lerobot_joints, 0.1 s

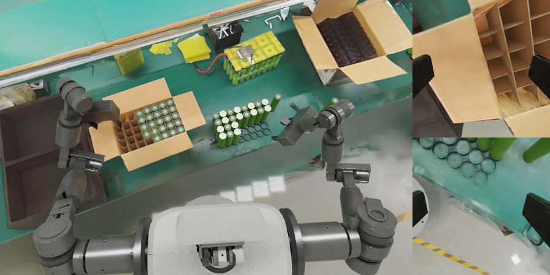R joints 138 -69 -98 -108 45 130 -18, 444 -327 148, 27 18 -95, 72 -69 8, 94. L joints -133 -77 114 -112 -45 140 -47, 482 411 219, 1 -4 -100, 0 -100 4, 94. Camera 38 23 1234, 34 -2 -94, -6 -100 0
{"right_j1.pos": 137.7, "right_j2.pos": -68.6, "right_j3.pos": -97.6, "right_j4.pos": -107.7, "right_j5.pos": 44.8, "right_j6.pos": 130.1, "right_j7.pos": -18.2, "right_grip.pos": 100, "left_j1.pos": -133.4, "left_j2.pos": -77.2, "left_j3.pos": 113.6, "left_j4.pos": -112.0, "left_j5.pos": -45.1, "left_j6.pos": 140.2, "left_j7.pos": -47.5, "left_grip.pos": 100}

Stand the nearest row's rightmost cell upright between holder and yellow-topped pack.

{"right_j1.pos": 143.0, "right_j2.pos": -79.0, "right_j3.pos": -104.2, "right_j4.pos": -100.0, "right_j5.pos": 48.9, "right_j6.pos": 122.0, "right_j7.pos": -18.3, "right_grip.pos": 100, "left_j1.pos": -133.4, "left_j2.pos": -77.2, "left_j3.pos": 113.6, "left_j4.pos": -112.0, "left_j5.pos": -45.1, "left_j6.pos": 140.2, "left_j7.pos": -47.5, "left_grip.pos": 100}
